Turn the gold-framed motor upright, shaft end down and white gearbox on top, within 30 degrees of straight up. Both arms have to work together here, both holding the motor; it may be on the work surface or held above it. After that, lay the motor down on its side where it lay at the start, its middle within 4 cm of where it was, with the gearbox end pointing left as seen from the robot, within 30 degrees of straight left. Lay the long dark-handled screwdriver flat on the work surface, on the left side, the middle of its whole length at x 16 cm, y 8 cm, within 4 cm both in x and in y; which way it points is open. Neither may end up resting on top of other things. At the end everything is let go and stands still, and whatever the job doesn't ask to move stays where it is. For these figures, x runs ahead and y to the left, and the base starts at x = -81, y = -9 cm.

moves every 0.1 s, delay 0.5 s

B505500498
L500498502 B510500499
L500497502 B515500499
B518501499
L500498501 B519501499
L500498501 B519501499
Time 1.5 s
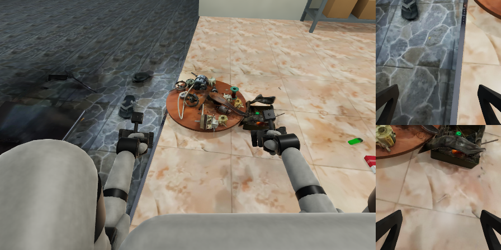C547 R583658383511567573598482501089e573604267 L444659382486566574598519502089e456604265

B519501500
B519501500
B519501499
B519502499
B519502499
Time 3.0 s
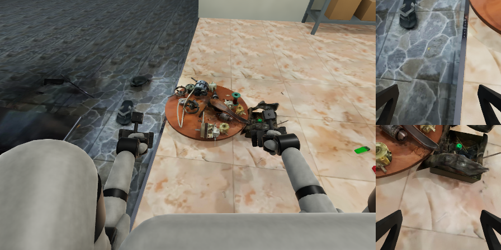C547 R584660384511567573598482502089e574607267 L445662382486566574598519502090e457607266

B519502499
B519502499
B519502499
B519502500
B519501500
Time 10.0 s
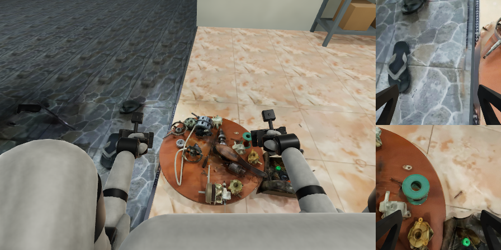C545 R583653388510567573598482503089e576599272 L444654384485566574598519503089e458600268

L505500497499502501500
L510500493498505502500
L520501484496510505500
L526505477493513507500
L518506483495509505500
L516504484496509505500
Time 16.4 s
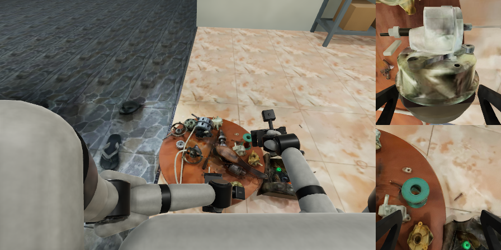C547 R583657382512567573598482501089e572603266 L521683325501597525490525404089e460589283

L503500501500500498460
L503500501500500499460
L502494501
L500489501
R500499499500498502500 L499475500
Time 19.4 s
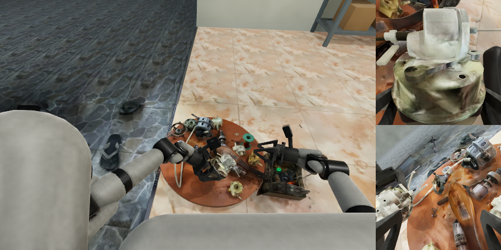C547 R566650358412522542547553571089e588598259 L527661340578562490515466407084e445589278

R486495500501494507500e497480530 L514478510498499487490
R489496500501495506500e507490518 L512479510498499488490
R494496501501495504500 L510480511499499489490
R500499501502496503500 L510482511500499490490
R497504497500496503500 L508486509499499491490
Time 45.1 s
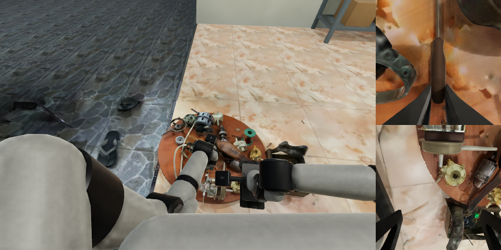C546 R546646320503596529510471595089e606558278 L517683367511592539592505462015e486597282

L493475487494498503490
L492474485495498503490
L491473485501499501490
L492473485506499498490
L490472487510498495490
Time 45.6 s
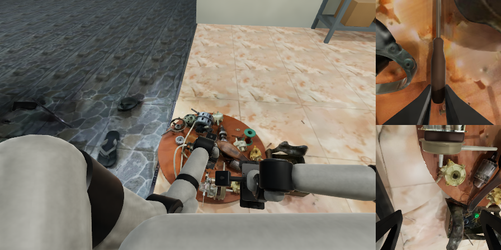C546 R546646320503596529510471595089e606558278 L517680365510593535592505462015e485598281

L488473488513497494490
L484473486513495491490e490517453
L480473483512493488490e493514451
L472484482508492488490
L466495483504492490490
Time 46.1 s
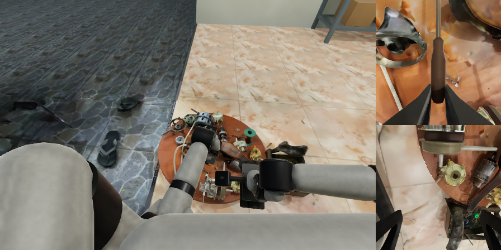C546 R546646320503596529510471595089e606558278 L514662360510593537593504464015e481603271

L472500485501493492490
L473500487501494492490
L470501488501493491490
L464503488500492491490
L479504490500495494490
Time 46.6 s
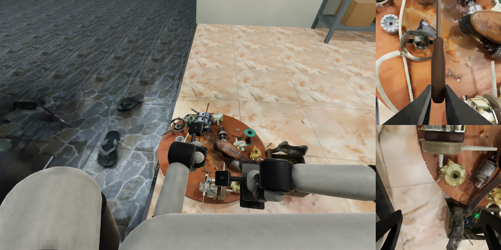C546 R546646320503596529510471595089e606558278 L504649353520581555597494475015e476609250

L480506490499496493490
L475507489499495490490
L467508490498493492490
L483518491494496489490
L490525494492498487490e493502508
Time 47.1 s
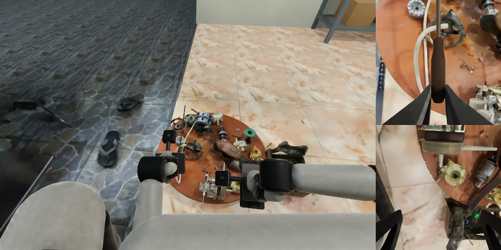C546 R546646320503596529510471595089e606558278 L488650347524577559597480487015e475610239

L491523495493498491490e491501509
L495519498494500496490
L499519500494501497490
L499519500494500498490
L498515499496500498490
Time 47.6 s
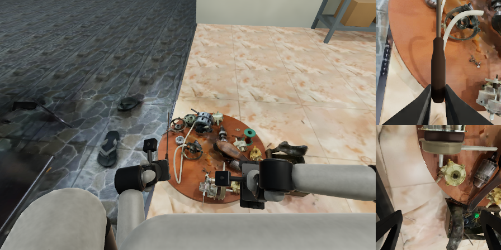C546 R546646320503596529510471595089e606558278 L478655342532576557593463496015e475610235

L499512500497500498490
L499507501
L499505501498500499490
L500506501
L500508502498500500490
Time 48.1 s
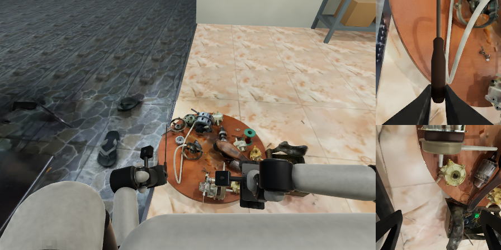C546 R546646320503596529510471595089e606558278 L476665341538579549590456501015e472611240

L501508501
L500507501498501500490
L500505501
L500502502
hold
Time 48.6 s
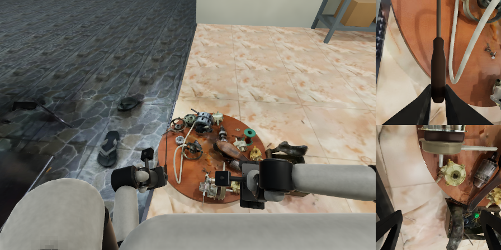C546 R546646320503596529510471595089e606558278 L476669341539580546589455503015e471611242

hold
hold
L502504500
L503508501499500501490
L505515503499500502490
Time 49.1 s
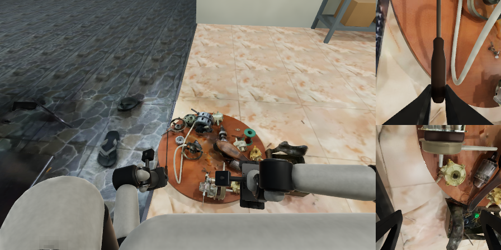C546 R546646320503596529510471595089e606558278 L476671341539581544589455504015e471610244

L506520506499500503490
L504519506499499503490
L502516506499499502490
L500511506
L500508505
L499505504
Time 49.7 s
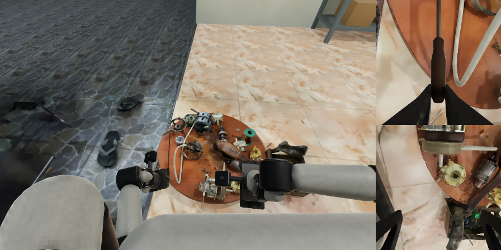C546 R546646320503596529510471595089e606558278 L478676341539582542589455503015e472610245

L499503503
L500501503500500501514
L500500503
L500500502500499501508
L500501500
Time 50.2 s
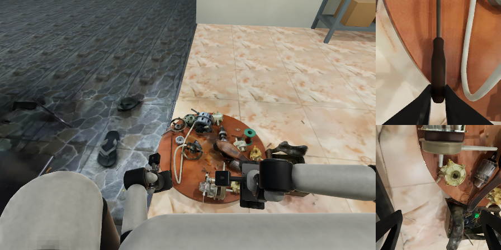C546 R546646320503596529510471595089e606558278 L480682342538583540590457504015e472610248

L498499498
L497497497
L494490494
L492487490
L487480485
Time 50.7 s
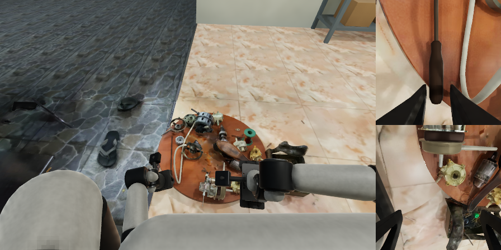C546 R546646320503596529510471595089e606558278 L480682344538583541590457504025e473610249

L484475481
L480471475500500500509
L480470471500501499509
L483478474499500499509
L489485481
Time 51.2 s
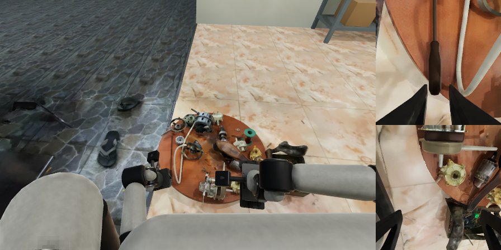C546 R546646320503596529510471595089e606558278 L478677342537583541591458504024e472610246

L498493490
L500498496
L501501498e495500499
L501502498e495500499
L497503498
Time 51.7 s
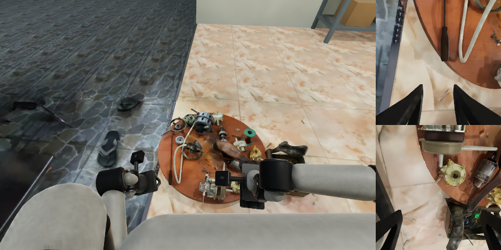C546 R546646320503596529510471595089e606558278 L468663332535584542591459504034e468610236

L497502498
hold
hold
hold
hold
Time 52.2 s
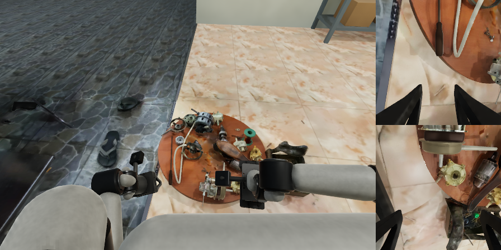C546 R546646320503596529510471595089e606558278 L469661330538583541590457504036e466610234

hold
hold
hold
hold
hold
hold
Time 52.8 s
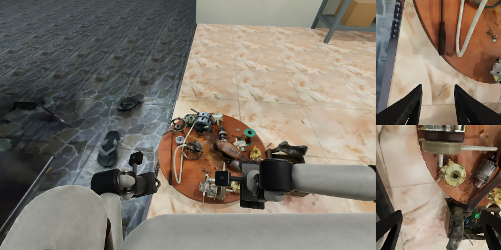C546 R546646320503596529510471595089e606558278 L468661330537583541590457504036e466610234

hold
hold
hold
hold
hold
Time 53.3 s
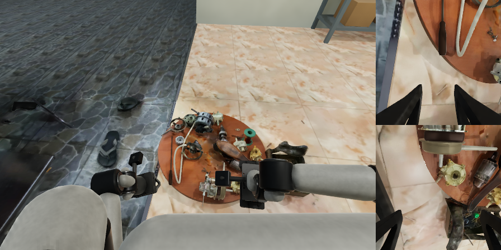C546 R546646320503596529510471595089e606558278 L468661330537583541590458505036e466610234

done
